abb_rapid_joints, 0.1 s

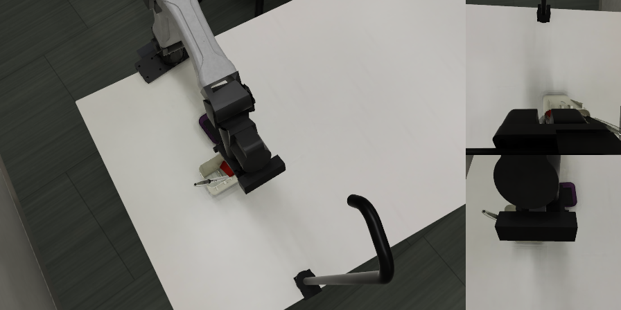R joints -8 101 83 -52 -1 -4, 359 -51 105, 33 -2 -94, -7 -100 0, 1. Camera 569 -225 1041, -23 18 -96, 59 81 1
MoveAbsJ [-8.2,101.2,82.6,-52.0,-1.3,-3.7], vmax, fine, tool0;
g_MoveTo 0.6;

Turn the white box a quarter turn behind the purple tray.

MoveAbsJ [-6.5,101.8,88.0,-54.4,1.9,5.6], vmax, fine, tool0;
g_MoveTo 0.0;
